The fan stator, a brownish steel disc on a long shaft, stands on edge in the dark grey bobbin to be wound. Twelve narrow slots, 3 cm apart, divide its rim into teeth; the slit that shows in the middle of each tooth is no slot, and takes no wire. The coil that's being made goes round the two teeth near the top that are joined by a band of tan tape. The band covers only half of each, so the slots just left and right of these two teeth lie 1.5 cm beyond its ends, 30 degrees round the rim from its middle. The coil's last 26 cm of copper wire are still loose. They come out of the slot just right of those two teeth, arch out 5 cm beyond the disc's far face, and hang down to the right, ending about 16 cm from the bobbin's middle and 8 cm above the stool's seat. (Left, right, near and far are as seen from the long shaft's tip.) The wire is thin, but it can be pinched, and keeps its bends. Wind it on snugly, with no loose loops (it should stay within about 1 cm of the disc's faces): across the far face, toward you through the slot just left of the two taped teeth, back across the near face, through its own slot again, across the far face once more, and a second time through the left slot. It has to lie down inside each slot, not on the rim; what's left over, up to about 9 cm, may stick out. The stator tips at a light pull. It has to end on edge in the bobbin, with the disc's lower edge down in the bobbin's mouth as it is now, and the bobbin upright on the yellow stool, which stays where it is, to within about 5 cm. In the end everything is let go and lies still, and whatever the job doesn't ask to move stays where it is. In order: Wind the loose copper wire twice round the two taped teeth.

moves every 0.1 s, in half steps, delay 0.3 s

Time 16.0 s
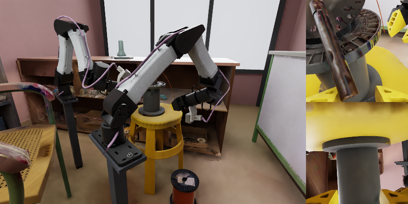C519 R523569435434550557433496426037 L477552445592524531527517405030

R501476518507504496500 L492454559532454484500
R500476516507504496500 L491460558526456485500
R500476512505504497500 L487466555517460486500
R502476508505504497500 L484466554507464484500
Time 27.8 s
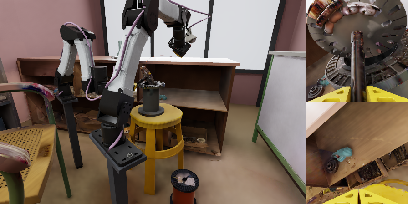C519 R535511480518566573571543444000 L476545452582500557553537424014

R483490569503484457500
R479492573504484454500
R490486565506488458500
R483488571510486460500
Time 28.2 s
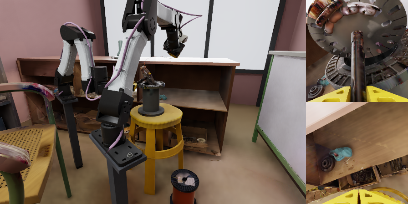C519 R530513488520566573583529452000 L476545452582500557553537424014

R478492572511484462500
R482490570512486464500
R471498571511484466500
R464502571510482469500
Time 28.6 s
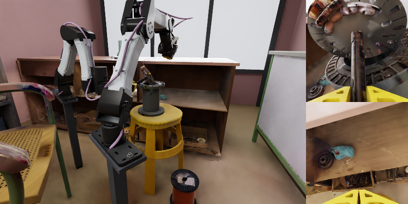C519 R522515495520565573591515462000 L476545452582500557553537424014

R462504572511482471500
R457508570514480472500
R452514566514480472500
R456514561513480474500
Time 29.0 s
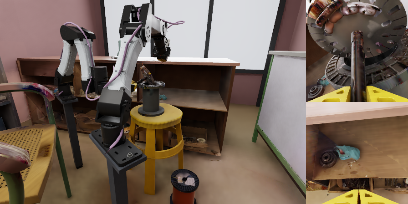C519 R514519503518564575596505473000 L476545452582500557553537424014

R452526554510482476500
R450540551504484479500
R460536543503488485500
R456540536500490488500
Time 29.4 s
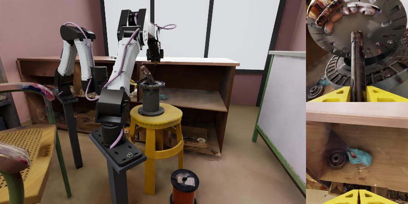C519 R505522509513561578599497486000 L476545452582500557553537424014

R453538531500490488500
R465522528503494489500
R457526526501492490500
R453536522497490490500
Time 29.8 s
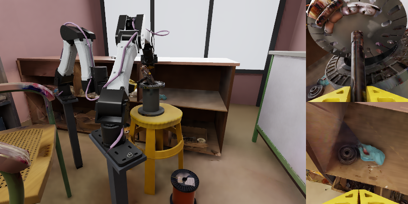C519 R494531513507564576600491498000 L476545452582500557553537424014

R445544517493490492500
R436548513490492494500
R448534513494494497500
R447528507493494495500
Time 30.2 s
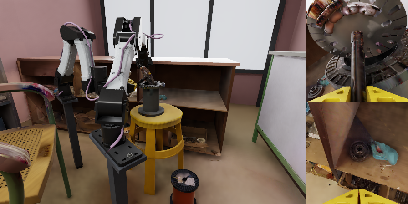C519 R485536514503567574599489506000 L476545452582500557553537424014

R447524500491494496500
R440528490485492494500
R434536480482488492500
R432540469479484491500
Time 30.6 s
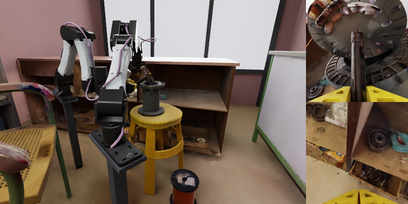C519 R474543512498574568599490513000 L476545452582500557553537424014

R434542464476484490500
R436536455476482493500
R436530451475482496500
R435520445473482501500
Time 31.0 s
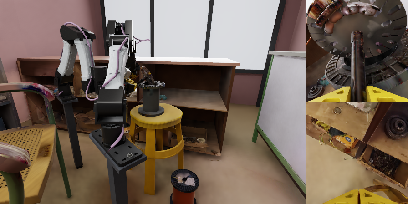C519 R464547506496582558597490522000 L476545452582500557553537424014

R433510441473482506500
R432500435474480510500
R433492432474480515500
R433488425470478517500
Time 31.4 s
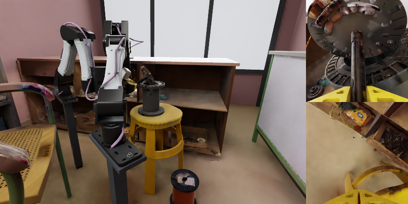C519 R456552496494591542595492531000 L476545452582500557553537424014

R435482420470478519500
R445476446482482517500
R455474447486484517500
R462472452491488517500
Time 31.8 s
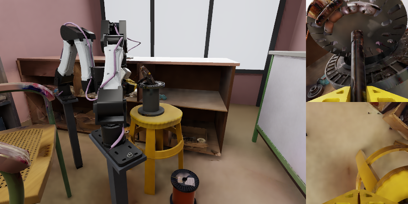C519 R450556484489597523592501538000 L476545452582500557553537424014

R466474448491488517500
R473474467496490514500
R476476474500492512500
R479480479501496511500
